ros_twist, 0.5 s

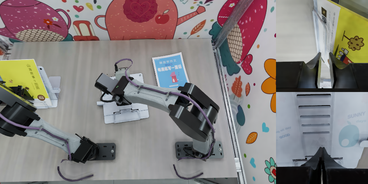R 223 83 40, 38 0 -92, 11 -99 5, 0. L 221 523 54, 0 -1 -100, 100 3 0, 15. Camera -23 28 810, 35 0 -94, -2 -100 -1

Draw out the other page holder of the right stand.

right_twist: {linear: {x: 0.007, y: -0.057, z: -0.001}, angular: {x: 0.00, y: 0.00, z: 0.00}}
right_gripper: {position: 0.000}
left_twist: {linear: {x: 0.000, y: 0.000, z: 0.000}, angular: {x: 0.00, y: 0.00, z: 0.00}}
left_gripper: {position: 0.016}
